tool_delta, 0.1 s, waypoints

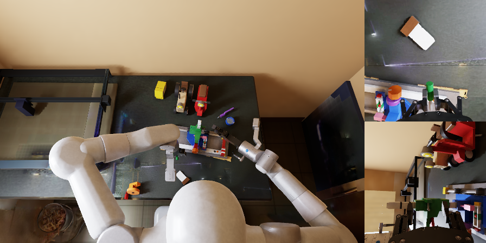R 156 1016 429, -74 20 65, 31 95 6, 50. L -28 1103 335, 12 99 2, -99 12 1, 10. Camera 1191, 0 91 42, 100 0 0

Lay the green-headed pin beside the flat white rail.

R500500500500500501499 L511461507501497474490
